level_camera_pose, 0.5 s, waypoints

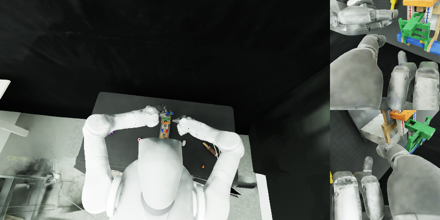R 105 1146 453, -62 77 15, -75 -53 -40, 18, tips -41 -83 194, -37 -105 192, -21 -77 97, -3 -80 91, 17 -87 79. L 38 1054 465, 57 82 -9, -34 34 88, 37, tips -46 78 196, -44 122 196, -20 80 100, 0 82 92, 19 85 84. Camera 1242, 2 90 43, 100 -2 0
R526786363438577515425447460018t500500500i500500500m500500500r500500500l500500500 L510763366557582491466534588037t500500500i500500500m500500500r500500500l500500500

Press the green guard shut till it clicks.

R526786363438577515425447460021 L509767358557581491467534588039t500501500i500499500
